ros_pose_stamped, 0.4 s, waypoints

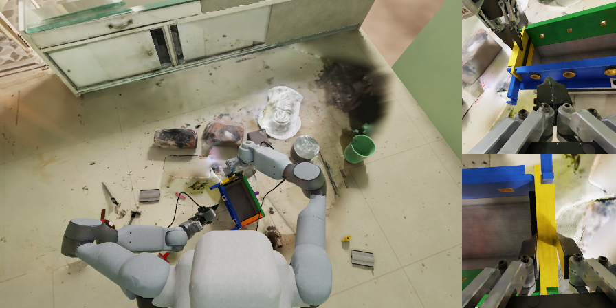R 502 -13 147, -11 24 -96, 91 42 1, 20. L 334 61 221, 62 -56 -55, -78 -51 -36, 0. Camera 46 15 1509, 41 -2 -91, 0 -100 2
right_pose: {position: {x: 0.5019, y: -0.0134, z: 0.1467}, orientation: {x: -0.533, y: -0.835, z: -0.075, w: 0.111}}
right_gripper: {position: 0.0201}
left_pose: {position: {x: 0.3342, y: 0.0613, z: 0.2207}, orientation: {x: 0.730, y: -0.490, z: 0.471, w: 0.069}}
left_gripper: {position: 0.0000}

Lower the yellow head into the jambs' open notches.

right_gripper: {position: 0.0089}
left_pose: {position: {x: 0.3342, y: 0.0612, z: 0.2207}, orientation: {x: 0.730, y: -0.491, z: 0.471, w: 0.069}}
